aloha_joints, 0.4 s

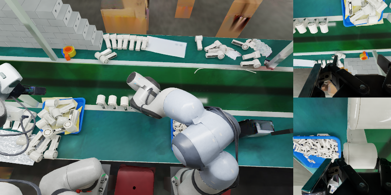R joints 34 13 -2 -122 -31 111 139, 464 -133 154, -1 -57 -82, 100 0 -1, 58. L joints 22 -52 9 -135 -7 108 31, 325 455 519, 47 1 -88, 2 100 2, 85. Camera 11 -21 1114, 45 0 -89, 3 -100 2
[0.386, -0.913, 0.150, -2.353, -0.116, 1.886, 0.540, 0.97, 0.590, 0.225, -0.031, -2.123, -0.536, 1.931, 2.422, 0.66]

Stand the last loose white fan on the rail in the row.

[0.386, -0.913, 0.150, -2.353, -0.116, 1.886, 0.540, 0.97, 0.611, 0.263, -0.050, -2.089, -0.542, 1.929, 2.435, 0.20]
